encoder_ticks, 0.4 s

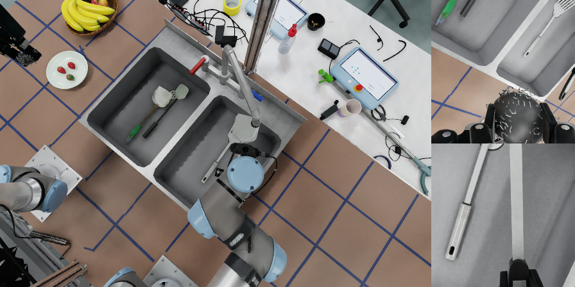R joints 87 -82 98 -105 -90 -27, 541 -268 216, -1 0 -100, 41 -91 0, 21. L joints -68 -87 -62 -133 61 -14, 437 264 552, 3 -53 -85, 63 -65 42, 40. Camera 492 -229 976, 13 12 -98, 64 -77 -1
3037,1110,3163,849,1026,1740,21,1275,1055,1339,537,2737,1887,40

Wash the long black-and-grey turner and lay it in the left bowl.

2978,1117,3074,931,1023,1546,0,1275,1055,1339,537,2737,1887,0
